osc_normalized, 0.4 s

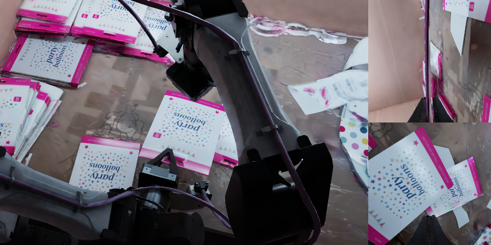R 319 -54 226, 19 4 -98, 83 -53 14, 0. L 207 -21 135, 96 2 -28, -28 7 -96, 4. Camera -78 -127 833, 46 12 -88, 25 -97 0

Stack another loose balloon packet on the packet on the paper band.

[-0.092, -0.139, 0.102, -0.035, -0.070, 0.130, 1.00, 0.205, -0.208, -0.014, 0.008, 0.006, -0.088, 1.00]
